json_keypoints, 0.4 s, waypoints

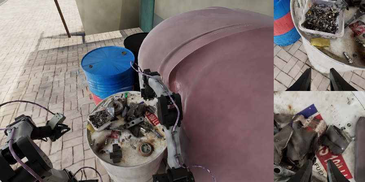R 477 -168 119, 18 4 -98, -3 -100 -4, 17. L 267 316 162, 51 -54 -67, -69 -72 6, 23. Camera -128 -63 834, 70 -4 -72, -7 -100 -2
{"right": {"points": [455.4, -172.4, 237.1, 477.3, -149.6, 119.9, 476.0, -186.5, 118.3]}, "left": {"points": [206.2, 380.2, 242.4, 252.3, 300.2, 162.8, 281.9, 331.4, 160.2]}}

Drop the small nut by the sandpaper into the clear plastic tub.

{"right": {"points": [471.3, -217.7, 227.8, 489.9, -197.9, 109.4, 484.6, -235.2, 108.3]}, "left": {"points": [206.2, 380.4, 242.3, 252.6, 300.7, 162.7, 281.5, 331.2, 160.1]}}
